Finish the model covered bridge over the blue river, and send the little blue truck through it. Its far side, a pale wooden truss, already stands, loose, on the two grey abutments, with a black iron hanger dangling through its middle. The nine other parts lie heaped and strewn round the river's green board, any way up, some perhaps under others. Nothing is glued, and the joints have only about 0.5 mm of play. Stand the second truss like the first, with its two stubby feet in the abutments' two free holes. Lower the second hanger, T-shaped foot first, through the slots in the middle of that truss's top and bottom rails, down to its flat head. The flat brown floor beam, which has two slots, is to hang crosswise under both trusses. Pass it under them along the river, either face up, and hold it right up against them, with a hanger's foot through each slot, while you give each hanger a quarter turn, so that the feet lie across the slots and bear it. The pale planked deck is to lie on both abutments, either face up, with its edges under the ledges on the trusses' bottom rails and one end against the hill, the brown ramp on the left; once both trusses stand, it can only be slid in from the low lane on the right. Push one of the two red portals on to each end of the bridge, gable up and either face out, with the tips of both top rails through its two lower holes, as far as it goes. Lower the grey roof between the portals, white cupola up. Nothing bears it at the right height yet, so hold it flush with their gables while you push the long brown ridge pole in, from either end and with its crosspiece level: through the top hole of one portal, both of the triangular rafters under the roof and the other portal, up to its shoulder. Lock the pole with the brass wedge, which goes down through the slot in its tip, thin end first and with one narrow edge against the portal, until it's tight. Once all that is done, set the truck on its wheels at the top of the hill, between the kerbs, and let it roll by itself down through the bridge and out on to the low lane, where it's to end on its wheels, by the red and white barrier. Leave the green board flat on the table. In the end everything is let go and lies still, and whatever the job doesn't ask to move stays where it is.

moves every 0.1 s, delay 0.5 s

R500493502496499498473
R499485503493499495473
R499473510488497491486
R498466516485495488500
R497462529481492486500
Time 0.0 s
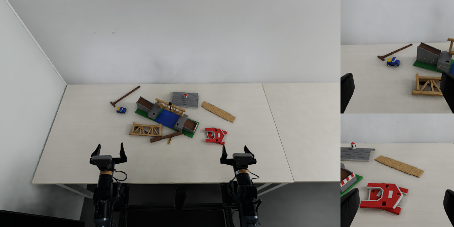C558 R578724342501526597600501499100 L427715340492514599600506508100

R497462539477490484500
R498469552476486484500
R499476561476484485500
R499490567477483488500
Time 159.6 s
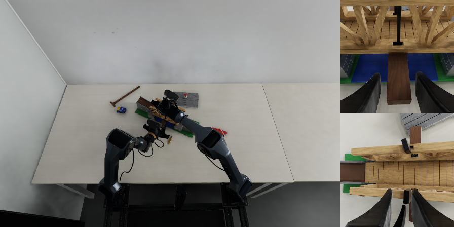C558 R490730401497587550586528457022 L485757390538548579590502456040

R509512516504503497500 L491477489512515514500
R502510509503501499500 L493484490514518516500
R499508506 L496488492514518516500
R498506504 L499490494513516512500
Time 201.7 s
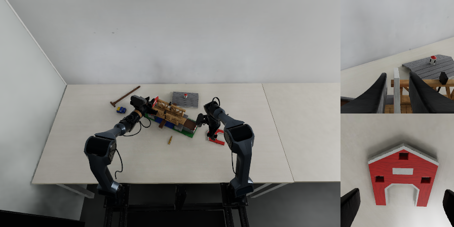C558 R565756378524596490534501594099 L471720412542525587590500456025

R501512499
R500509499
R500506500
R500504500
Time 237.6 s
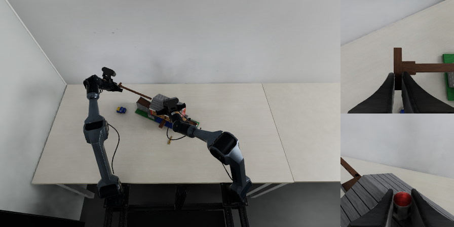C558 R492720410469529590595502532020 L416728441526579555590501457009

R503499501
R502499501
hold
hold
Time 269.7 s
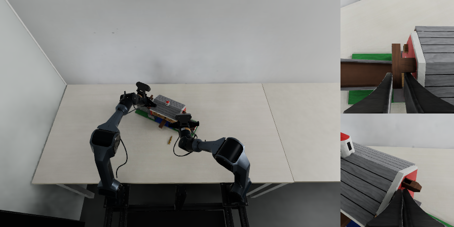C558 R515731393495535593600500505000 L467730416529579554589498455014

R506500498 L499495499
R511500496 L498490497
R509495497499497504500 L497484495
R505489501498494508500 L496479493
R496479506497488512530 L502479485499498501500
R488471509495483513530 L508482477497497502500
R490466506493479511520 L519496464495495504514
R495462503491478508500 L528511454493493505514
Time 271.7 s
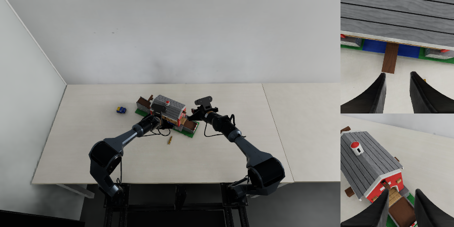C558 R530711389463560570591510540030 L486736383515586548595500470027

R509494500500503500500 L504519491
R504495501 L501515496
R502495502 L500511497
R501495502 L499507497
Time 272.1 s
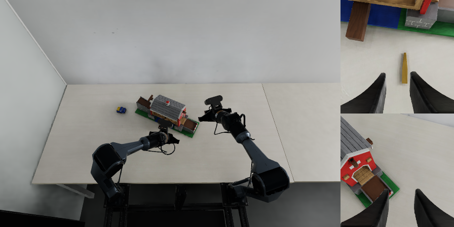C558 R548709384480572566595498531030 L494748366514587548595502469027

R501495502 L499506496
R500495501 L499506496
R499496501 L498506496
L499505497
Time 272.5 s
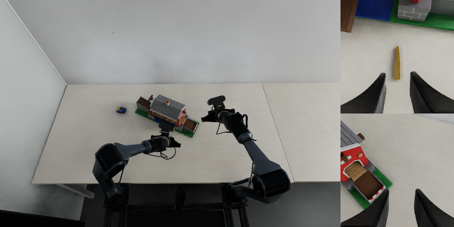C558 R552709384483573566596496529030 L496751364516586549595500469027

L499503498
hold
hold
hold
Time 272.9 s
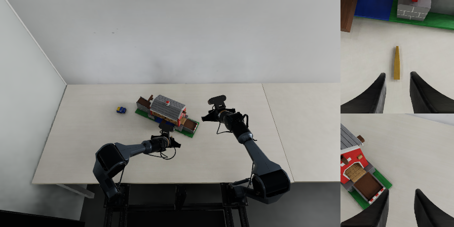C558 R552708384483573567596496528030 L496752363516586549595501468027

hold
L500510503
L500518505499500500500
L500517505
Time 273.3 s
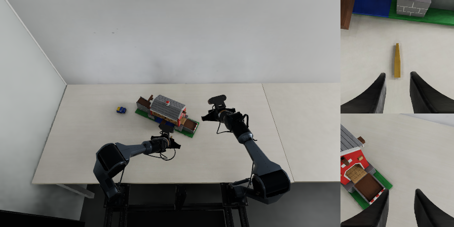C558 R552707384483572567596497528030 L495753363515586548594502467027

L500514505
L500512506
L499512506
L499511505
L499509504
L499507504
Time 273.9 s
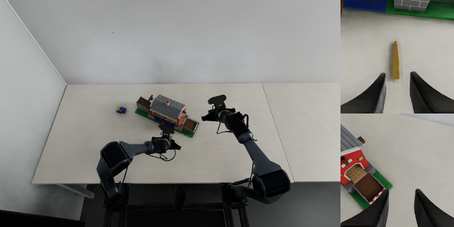C558 R552707384483572567596497528030 L496758363516587547594502466027

L498506504
L498507505
L498507504
L498504504
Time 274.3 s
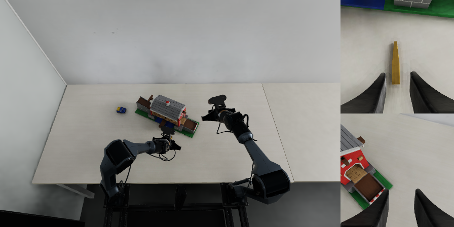C558 R552707384483572567596497528030 L497762364516587547594501466027

L498501503
L498500503
L498500503
L498500503
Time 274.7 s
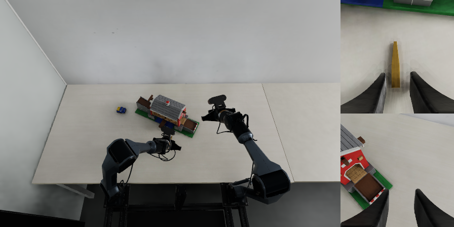C558 R552707384483572567596497528030 L497764365516587547594501466027

L498499502
hold
hold
hold
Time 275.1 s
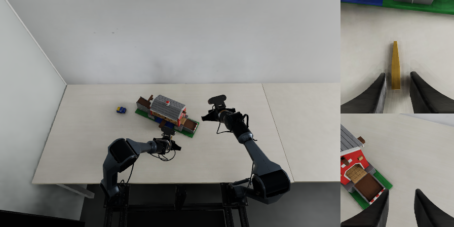C558 R552707384483572567596497528030 L497765365516587547594501466027

L500499501500500500473
L500499500500500500473
L500499500500500500487
L500499500500500500492
L501499500500500499492
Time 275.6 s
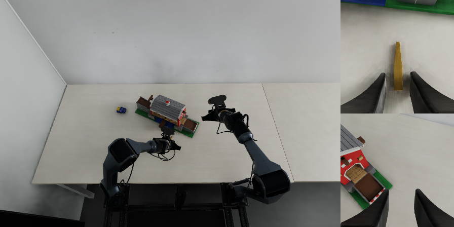C558 R552707384483572567596497528030 L496765365516587547594501466027

L501499500500500499492
hold
hold
hold
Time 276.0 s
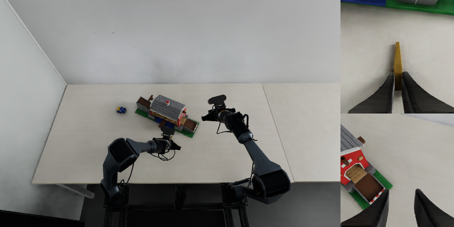C558 R552707384483572567596497528030 L496765365516587548594501466009

hold
R496501494498500502500 L500497500
R492502489496501505500 L500493500
R487502482494501509500 L500489500
R484502477492501511500 L500487500
R484503477492501511500 L500483502501501501492
R485505479492500509500 L498480504502502502492
R490505486495500506500 L493475507506509506492
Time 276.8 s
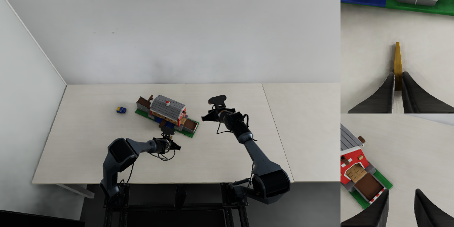C558 R552708384483573566596497528030 L496765366516587547594501466009

R494505491497500503500 L489471509509516510492
R497504495 L483469511512524516492
R498504496 L478469511514528520492
R499504496 L474472510515530523492
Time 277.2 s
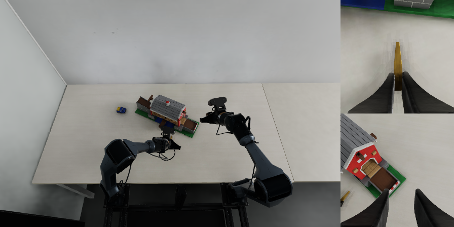C558 R548707379477575562596508526030 L497762365517587547594500465009

R499504496 L472474510516531525492
R498503497 L472475510516531526492
R499501498 L472476510516531527492
L473477509516530528492
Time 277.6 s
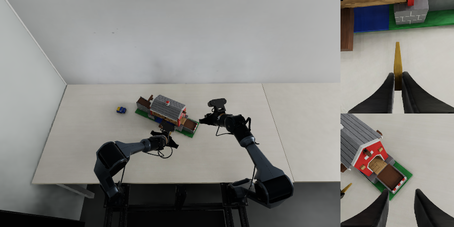C558 R546707376473576560596514525030 L494753368518584551587511452009

L474477508516529529492
L477478508516529530492
L479478508516528531492
L483478509515528531492
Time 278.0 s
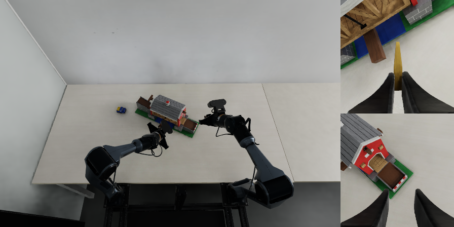C558 R546708375473576559596514525030 L485743371516579560555543429009

L486478510515527532492
L491478512515527532492
L495478513515526532492
L503477515516526532492
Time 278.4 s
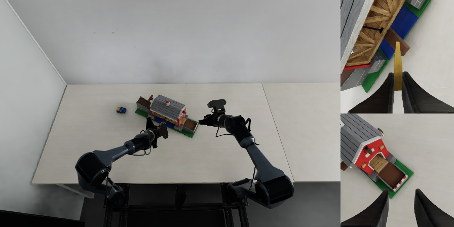C558 R546708375473576559596514525030 L478736373515573566519564425009

L509474517516526532492
L517473519516526531492
L523475520516526532492
L534478520516526532492
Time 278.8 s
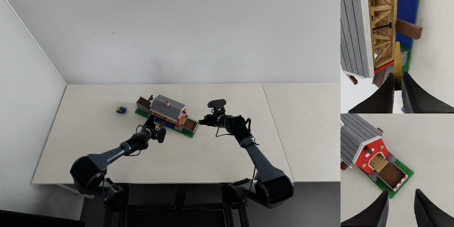C558 R546708375473576559596514525030 L474730376514567573473573437009

L541480521517526532492
L550481521517526531492
L556482520518525531492
L558484517518524530492
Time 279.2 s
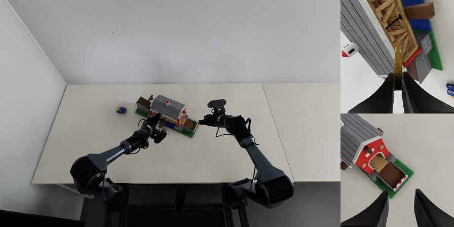C558 R546708375473576559596514525030 L477722381516559579430563467009

L558487514519523529492
L552490511518520526492
L546493508516517523492
L534497506513512518492
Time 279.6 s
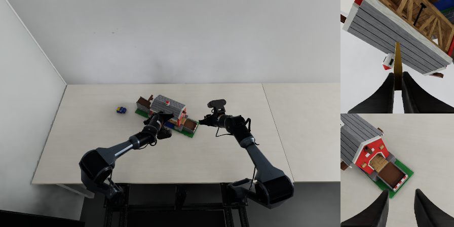C558 R546708375473576559596514525030 L491716388522552583407538501009

L525501505511509514492
L512506505507504508492
L503508505505501505492
L500505504503500502492
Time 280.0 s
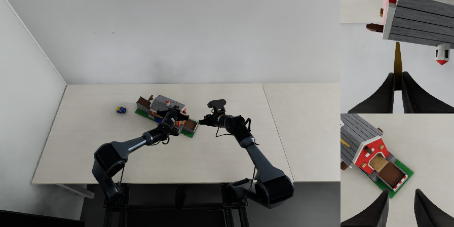C558 R546708375473576559596514525030 L508713392529545584404510528009

L499503503503499502492
L499502502
L499502502
L498502502
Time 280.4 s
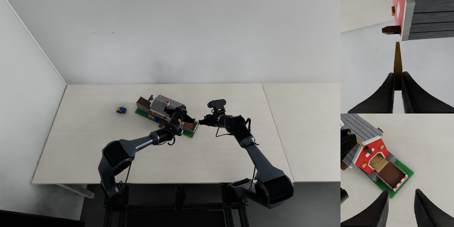C558 R546708375473576559596514525030 L517715394533542585409492540009

L499502502
L499502501
hold
hold
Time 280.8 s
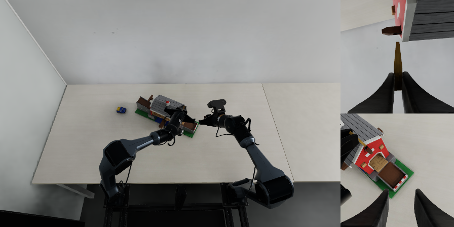C558 R546708375473576559596514525030 L517715394533540585409491540009

hold
hold
L501501500
hold
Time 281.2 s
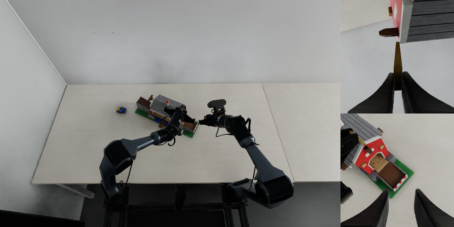C558 R546708375473576559596514525030 L517715395532540586409489539009

L501502500
hold
L501502500
L501503500499500500492
L501504500
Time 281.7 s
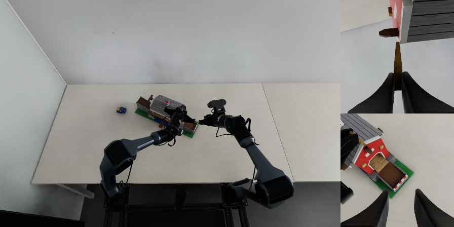C558 R546708375473576559596514525030 L517716395532540586409489539009

L501504500
L501504500
L501504500
L501502498
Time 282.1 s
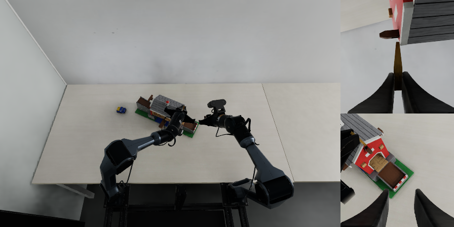C558 R546708375473576559596514525030 L517716395532540586409489539009

L501502497
L500502496
L499502496
L499502495
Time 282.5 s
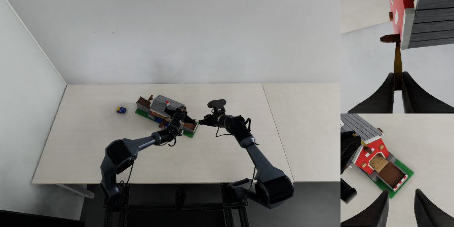C558 R546708375473576559596514525030 L517717395531541586409489539009

L499503495498501500492
L499503495
L499503494
L499502496
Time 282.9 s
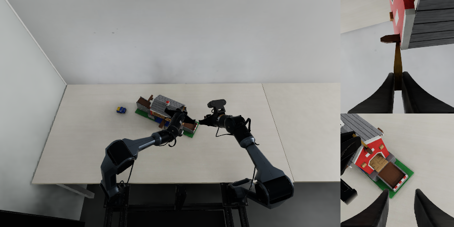C558 R546708375473576559596514525030 L517717394531540586408488538009

L499500498498502499492
L499500498497502499492
L500500498497503499492
L501500497497504499492
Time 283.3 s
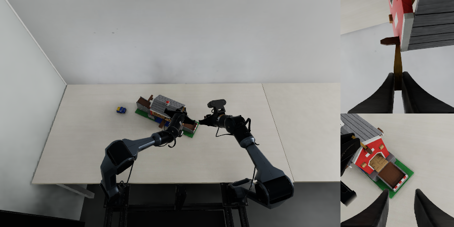C558 R546708375473576559596514525030 L516718394531541586409488538009

L501500497496504499492
L501500497497504499492
L501501497497503499492
L501500498495502499492
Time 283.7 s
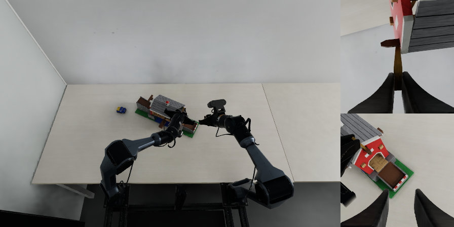C558 R546708375473576559596514525030 L516718394531541585409488539009

L501500499494502500492
L502499499493502500492
L503497500493501500492
L503498500495501499492
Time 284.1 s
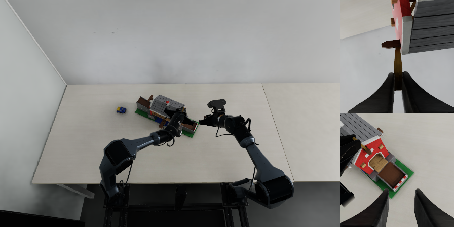C558 R546708375473576559596514525030 L517719394534543584410488542009

L503498501497501499492
L503500501
L504500501
L504501502
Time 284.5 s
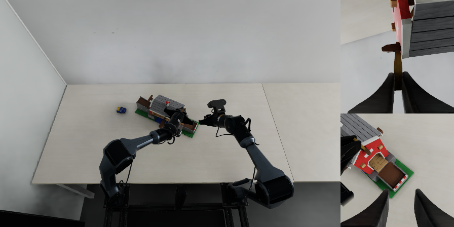C558 R546708375473576559596514525030 L516720394534548581411488544009

L504502502
L503501501498501497492
L503500501498501498492
L503499501
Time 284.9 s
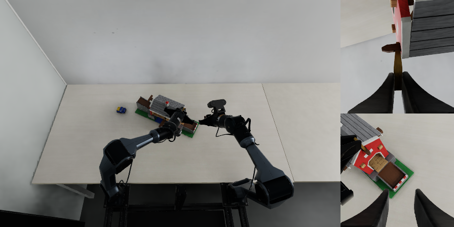C558 R546708375473576559596514525030 L516719394533550580411488544009

L503499501
L503499501
L503499500
L503498500
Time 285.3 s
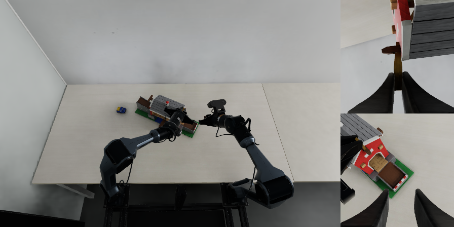C558 R546708375473576559596514525030 L517720394533550580411489544009

L502498500
hold
hold
hold
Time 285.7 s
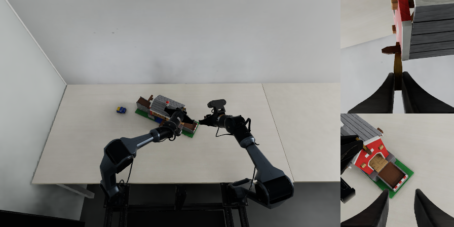C558 R546708375473576559596514525030 L517720394534551579411489545009

L500501501
L499504501
L499505502
L498507502
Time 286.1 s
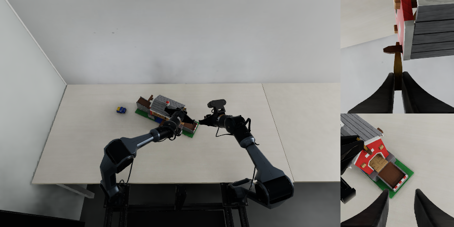C558 R546708375473576559596514525030 L517720394534551579411491545009

L498508501
L498509499
L498510498
L499511498
L499511498
L498510498
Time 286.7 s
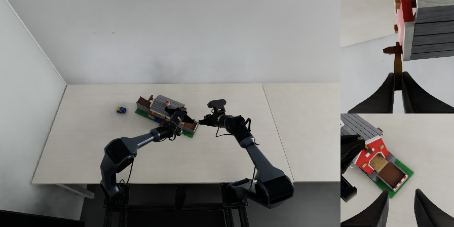C558 R546708375473576559596514525030 L517721395535550579411491545009

L498510498
L498511498
L498511498
L498511497
